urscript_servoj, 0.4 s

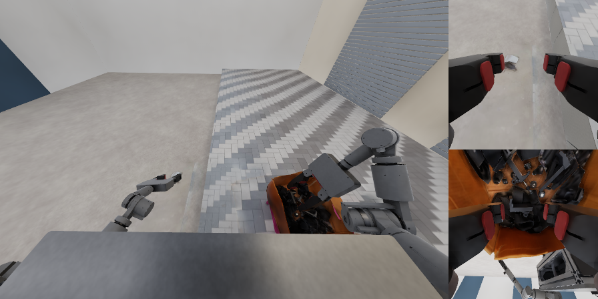R joints 142 -71 81 80 48 -127 -75, 468 -424 277, -4 31 -95, -99 -10 0, 106. L joints -81 -91 107 -96 22 43 -28, 696 411 125, 73 0 -68, 1 -100 1, 106. Torso joints 39. Base. Camera 135 -3 976, 72 0 -70, 1 -100 1
servoj([2.4847, -1.2441, 1.4131, 1.3945, 0.8320, -2.2154, -1.3093]) # right
rq_move(0) # right
servoj([-1.4129, -1.5925, 1.8628, -1.6757, 0.3783, 0.7578, -0.4965]) # left
rq_move(0) # left
set_torso([0.039])
set_base([0.000, 0.000, 0.0000])

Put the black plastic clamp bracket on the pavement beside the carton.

servoj([2.4359, -1.2187, 1.3473, 1.3807, 0.8683, -2.1256, -1.3327]) # right
set_base([0.000, 0.000, 0.0004])
